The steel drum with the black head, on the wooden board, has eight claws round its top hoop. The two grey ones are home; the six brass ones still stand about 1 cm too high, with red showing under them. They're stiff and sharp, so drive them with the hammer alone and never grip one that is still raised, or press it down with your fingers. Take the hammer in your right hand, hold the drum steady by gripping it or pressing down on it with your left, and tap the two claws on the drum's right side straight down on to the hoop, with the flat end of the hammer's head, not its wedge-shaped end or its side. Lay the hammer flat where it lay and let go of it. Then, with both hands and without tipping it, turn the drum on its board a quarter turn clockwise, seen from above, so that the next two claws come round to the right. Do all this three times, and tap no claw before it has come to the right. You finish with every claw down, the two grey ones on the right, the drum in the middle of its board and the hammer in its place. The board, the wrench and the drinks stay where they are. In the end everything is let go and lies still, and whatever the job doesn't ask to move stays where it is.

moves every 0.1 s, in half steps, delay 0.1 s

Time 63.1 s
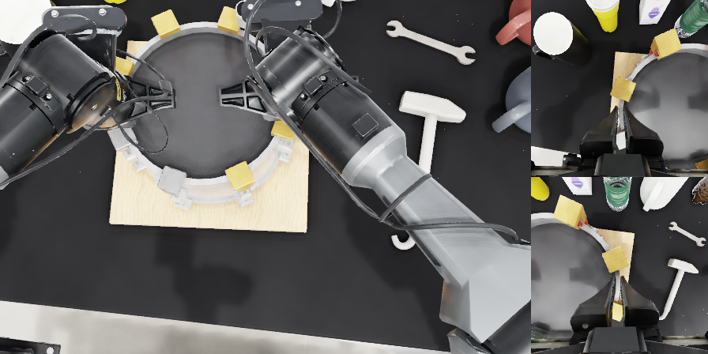C577 R505670312498595531600502501008 L459669309498596527600502499007

R501486464505544510494 L513486535504540496494
R501486466507544509494 L515488537506540496494
R497486466507544511494 L517488537506540496494
R495486466505544514494 L519486537506542496494
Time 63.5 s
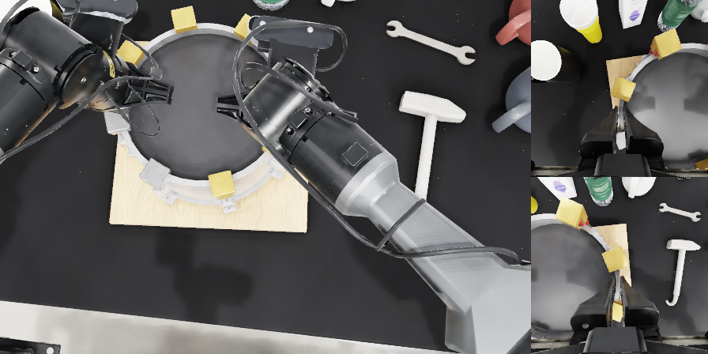C577 R505670307503594533598504480008 L459669313505596526597502477007

R491486467505544518494 L521486538506542496494
R489486467506544520494 L521488536506542496494
R485486467504544522494 L523488536506544498494
R481484467502544524494 L523488534506544498494
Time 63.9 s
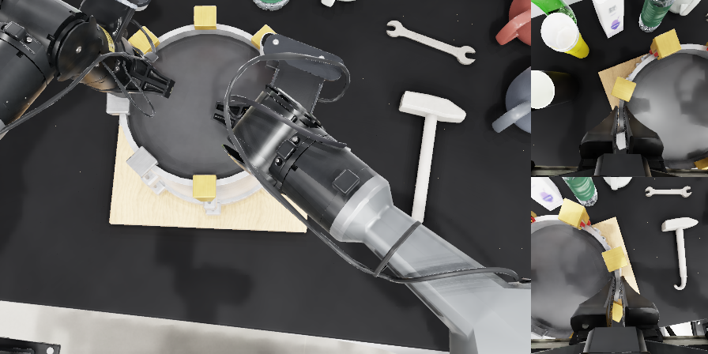C577 R504670302506594534591509460008 L461669318512596525590500456007

R477484470500544526493 L525488534506544498494
R473484468500544528493 L527488532506546498494
R473484470498542528493 L526488528506544498494
R471484470496540528493 L526488524506544498494
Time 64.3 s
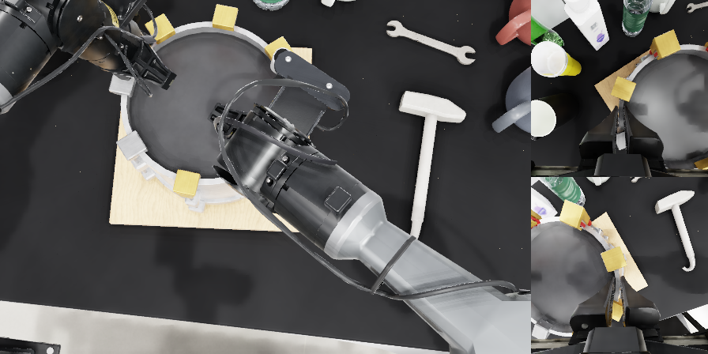C577 R502669298505594533580516442008 L464669323517596522578500438007

R474484476496534526493 L524488520506538498494
R474484478496530524492 L523488516506532498494
R479488484496522520492 L519494510506526498494
R481492488497518516492 L515498507504520498494
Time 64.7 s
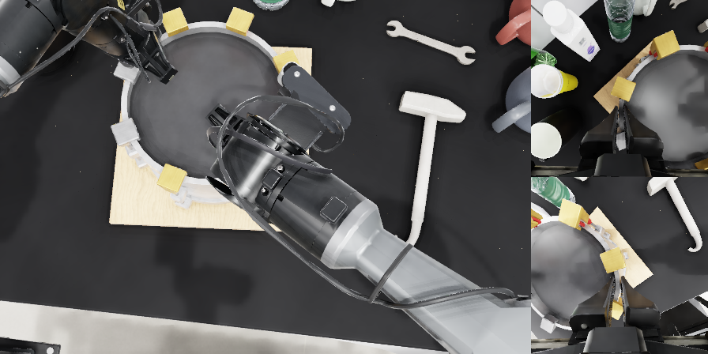C577 R500669296503595531570520431009 L466669326521596520568500427007

R483492491497514514492 L510498505504514498494
R485492493499510512492 L508498505504512498494
R488492495499508512492 L508498503504510498494
R488492495499508510492 L508498503504510498494
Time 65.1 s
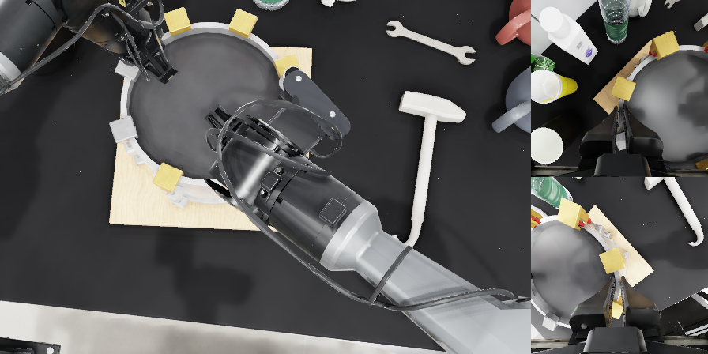C577 R499669295503595530568521430009 L466669326522595520566500425007

R488492495499508510523 L508498503504510498525
R488492495499508510523 L508498503504508498525
R490492497501504508517 L506498503502504498518
R498492502 L506498502498494496500
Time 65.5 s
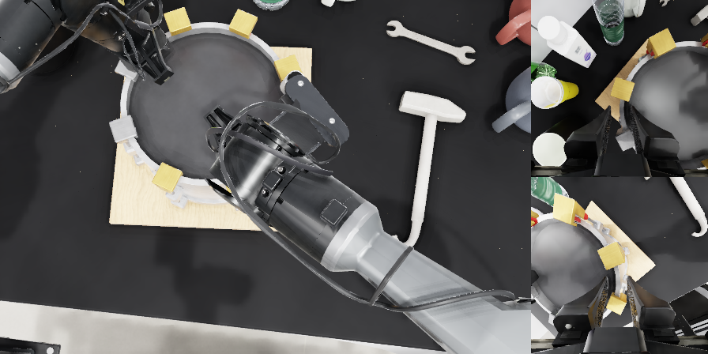C577 R497669294499596529563523425030 L466669327523595521561503421031

R502496504 L504498500498494496500
R504498502 L502498500498494498500
hold
R504490500502496500500 L498484498502496498500
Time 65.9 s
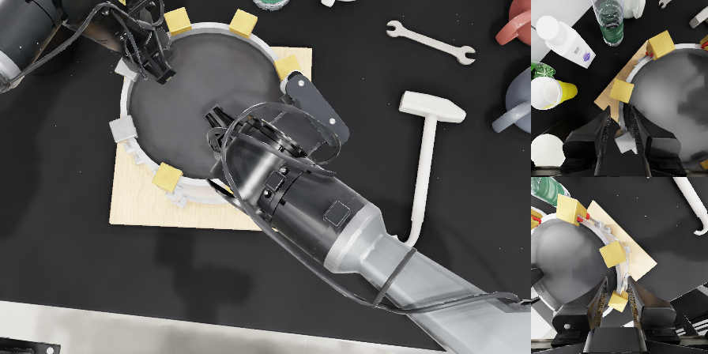C577 R497668294498596529563524426030 L467669327524595520563501422031

R504480496504498502500 L494470495506496498500
R509462491506494505500 L486444479510486495500
R515450489509492507500 L477420464513476493500
R556460497504474502500 L475426442509452491500
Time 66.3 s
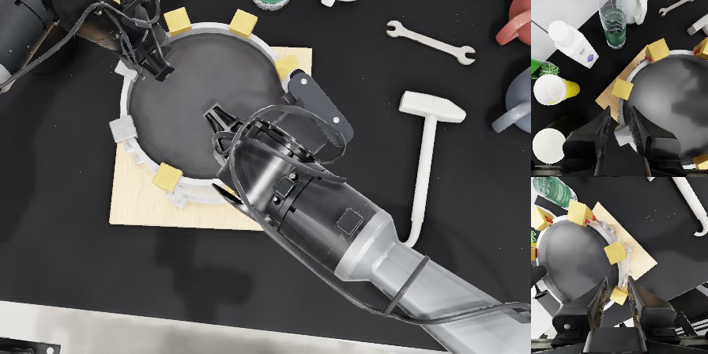C577 R497662293493594533564529429030 L465662325525593525568501427031

R593478508500458496500 L478444428503434492500
R622508520497448488500 L481470421497420488500
R633526527497446484500 L483484421495416486500
R629544533500452478500 L488494425491416483500
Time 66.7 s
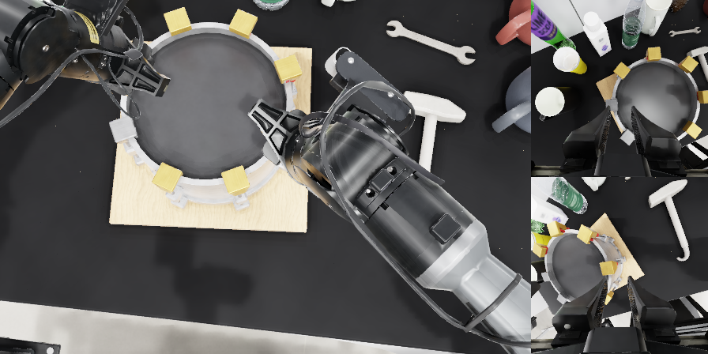C577 R514659296488594531581527448030 L464655313518592534592497460031

R626554538502460476500 L492498426490418479500
R620558546506468473500 L494502428488418477500
R619560554508474471500 L496504426488418477500
R619558558509478469500 L500502432488418475500
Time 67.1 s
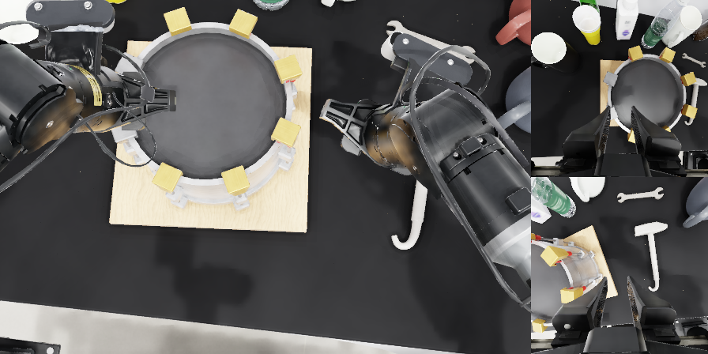C577 R533667303494595532593517466030 L465655302514593535598483507031

R621558560508478469500 L501504434490418475500
R604562548504480474500 L500510446492424479500
R587564537500482478500 L498516456493430485500
R558562521499488484500 L494528474494450495500
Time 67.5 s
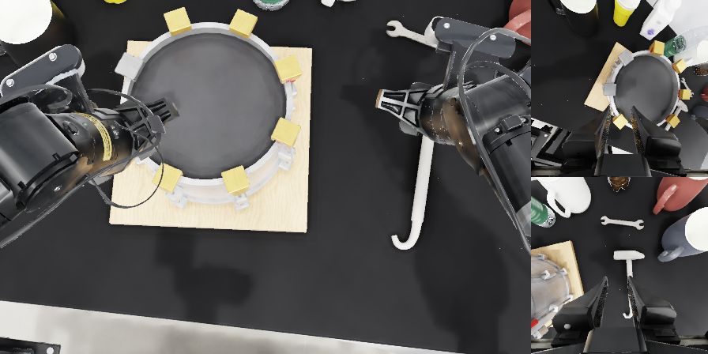C577 R550674311503593537597506478031 L468656293511593535582472549031

R537558511497494490500 L491536487494466504500
R520544502496498494500 L490528495497482508500
R512530499 L492520499499494508500
R510520497 L492512497499500508500
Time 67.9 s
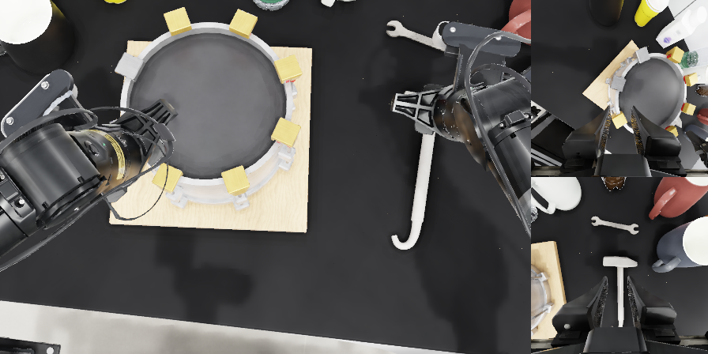C577 R554679313505593537598502481031 L468659292506594535573472562031

R510518497 L492510497499502508500
R510518495 L492510497498502506500
R510518495 L492510497498502506500
R508516495 L494508497500502506500
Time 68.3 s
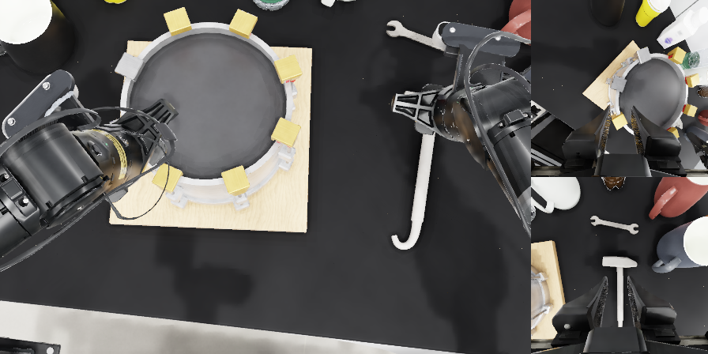C577 R554680313506593537598502481031 L467659292506594534573473563031

R506510498 L496506498
R502504500 L496502498
R502502500 L498502500
hold
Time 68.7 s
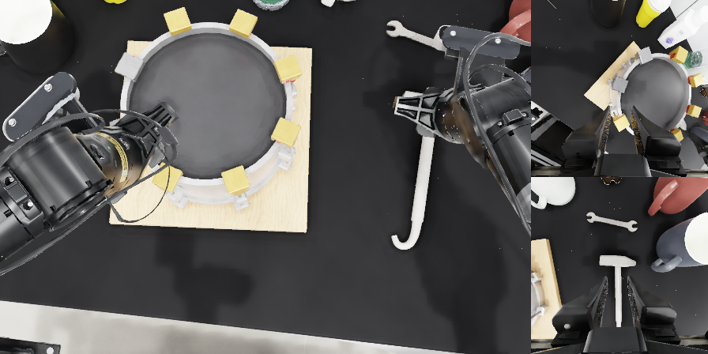C577 R555681312506593536598501480031 L467660292504594535574474562031

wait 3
R500524502 L500510502496500502500
R500548504 L500522504493498507500
R500570504 L500530504493496509500
R500578504502500500500 L498530506493496507500
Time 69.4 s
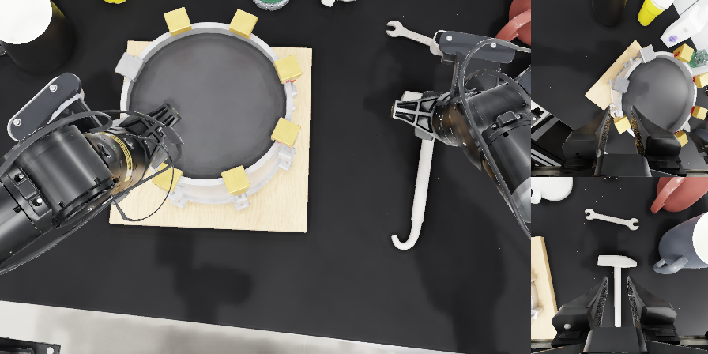C577 R555687313506593535598500482031 L467663292501595532575478562031

R500566504 L499522508494496504500
R500554504 L497520508494496504500
R500538504 L498516506496496504500
R498530502 L498514506
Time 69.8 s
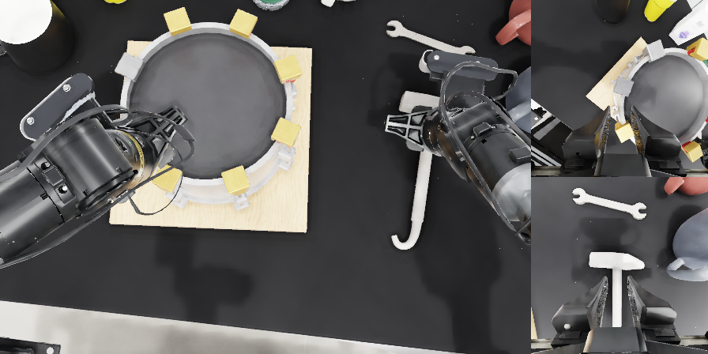C577 R555698313506593536598500482031 L467667293497596529575483564031

R498522500 L498510506498498502500
R498516500 L498508506
R498510500500502500492 L498506506498498500491
R498504500500502500492 L498502506500498500491
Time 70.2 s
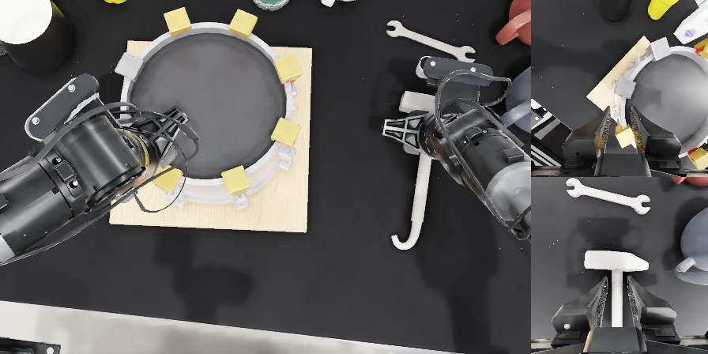C577 R555701313507593537598500482028 L467669293496596528575485565027

R498502498498502500495 L498500506500498500495
L500498504
L500498504
L500496504
R500502498498502500477 L500496504500500498478
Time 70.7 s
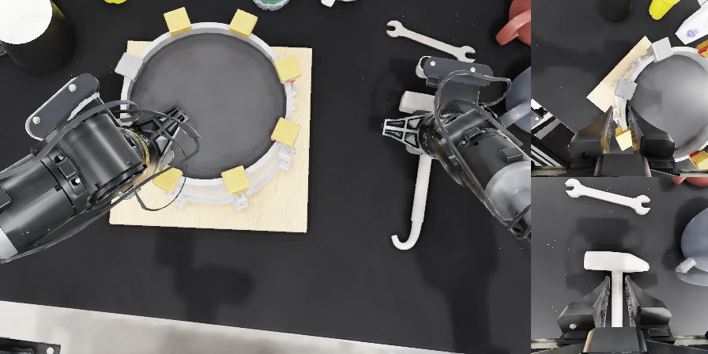C577 R555701313507593537598500482023 L466669293495596527575485565023

R500502498498502500477 L502496504500500498478
R500502498498502500486 L502498502500500500491
R500502498500500500486 L502498498500500500492
R500500500500500502486 L502498500500500498492
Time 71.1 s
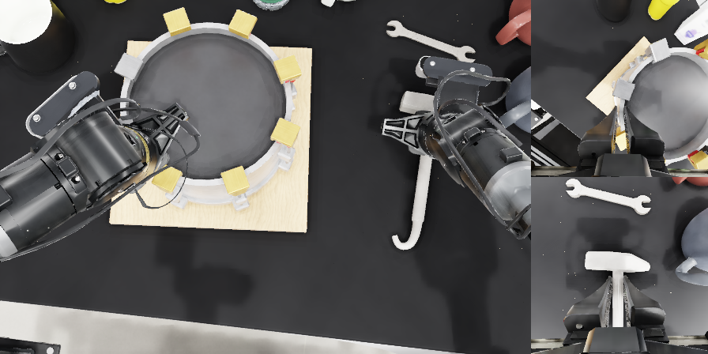C577 R555701313507593537598500482016 L467669294495596528575485565009

L500498500500498498492
R500482500
R500462500
R490422505508484497490
R483384511516470495490
R468368525532448493490
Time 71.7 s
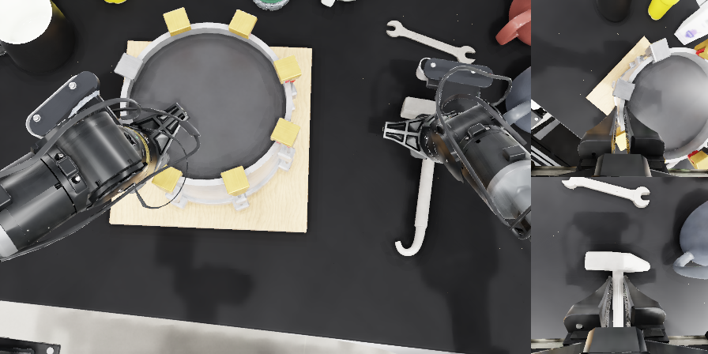C577 R556698309508595530599497485016 L467669294495596528575485565009

R451364540546432492490
R443376543555424489490
R441386541559422489490
R439390541563426487490
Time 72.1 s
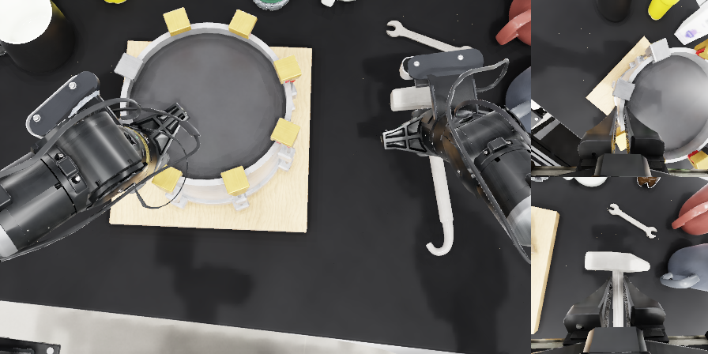C577 R549684312497588547597492521016 L467669294495596528575485565009

R435384543569428486490
R428372548577434490490
R424360552584436491490
R422354551588438491490
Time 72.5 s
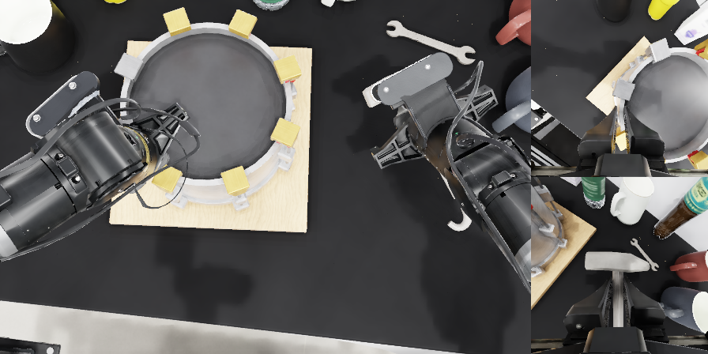C577 R541676315483575564583476550016 L467669294495596528575485565009

R420352547589438489490
R425354536589440481490
R428358530586442475490
R436360523588446471490
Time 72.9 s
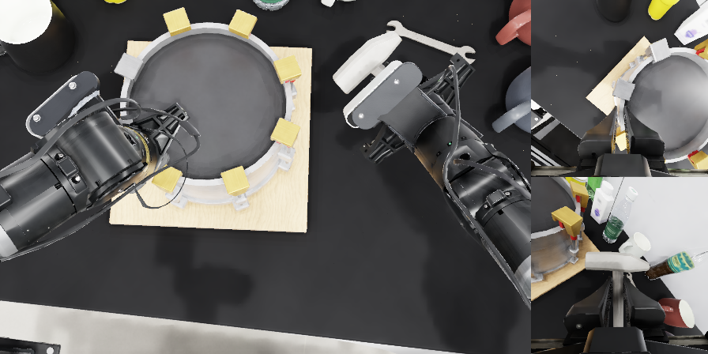C577 R532666320467555577559448562016 L467669294495596528575485565009

R440360521586450471490
R441362517590452469490
R441364515590454467490
R441366511592456468490
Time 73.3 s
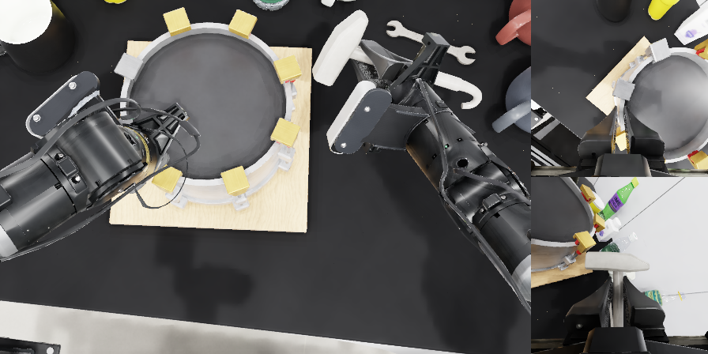C577 R525657323455536582530420552016 L467669294495596528575485565009

R442366507592458470490
R444370501588462477490
R452374498583466483490
R464390497570474492490
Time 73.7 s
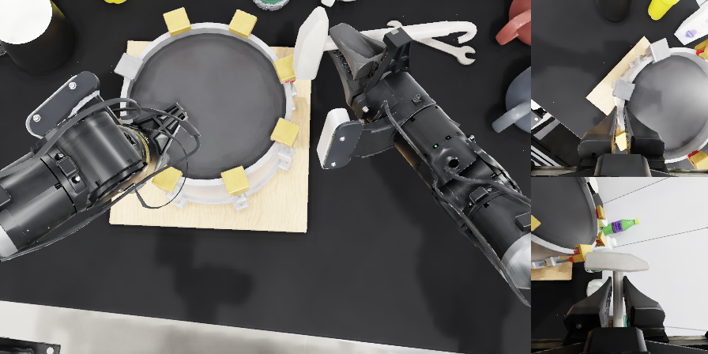C577 R517652324443521579502404527016 L467669294495596528575485565009

R471402494560480499490
R481410494547486506490
R490412495537492511490
R494412495531494513490
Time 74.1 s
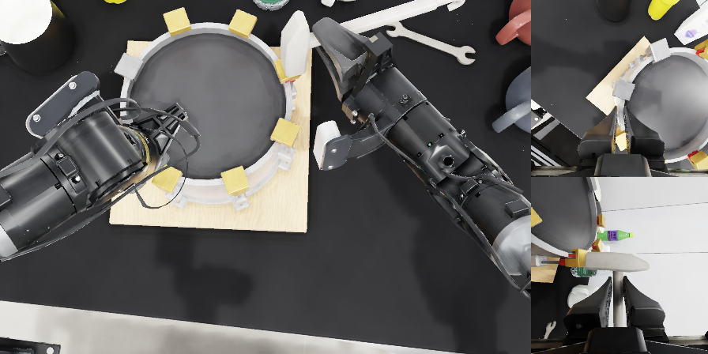C577 R514651325438514577495401514016 L467669294495596528575485565009

R495414492529494514490
R497414492527494514490
R498414494527496514490
R495420492525496512490
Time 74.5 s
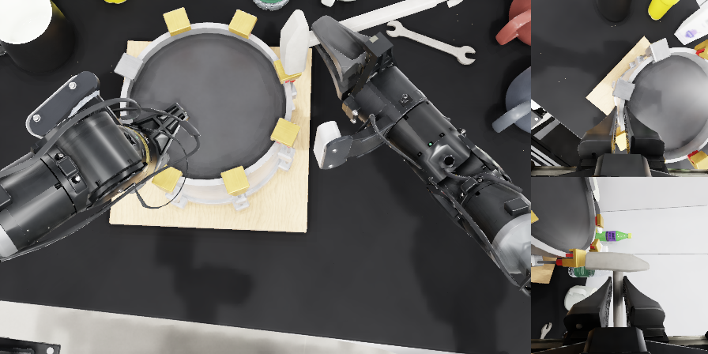C577 R514649325437511577497401511016 L467669294495596528575485565009

R495432492521496510490
R496452496515498509490
R498474498506498505490
R500494500
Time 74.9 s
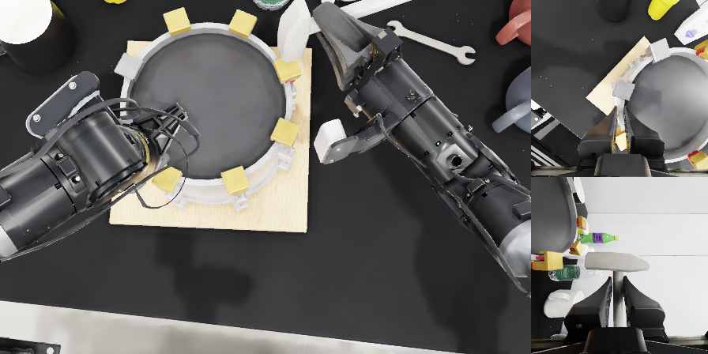C577 R513640324435500576501400501016 L467669294495596528575485565009

hold
R500504502
R500504502
R500504502
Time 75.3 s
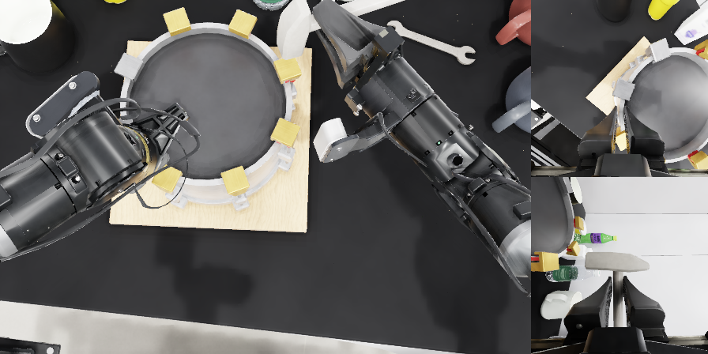C577 R513640324435500576502400501016 L467669294495596528575485565009

R500504500
R500504500
R500504500
hold
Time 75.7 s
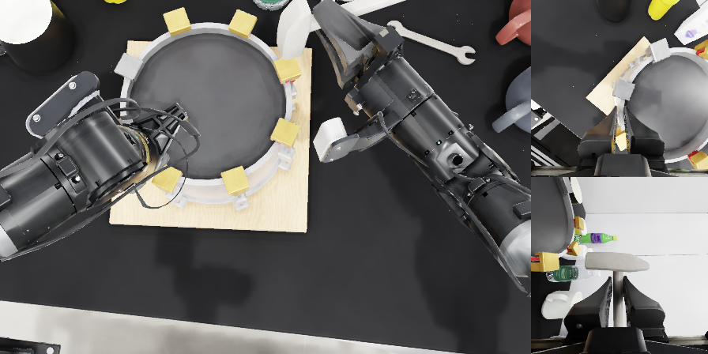C577 R513640324436500576502400502016 L467669294495596528575485565009

hold
hold
R500592502
R500684504500502498490
R502578502
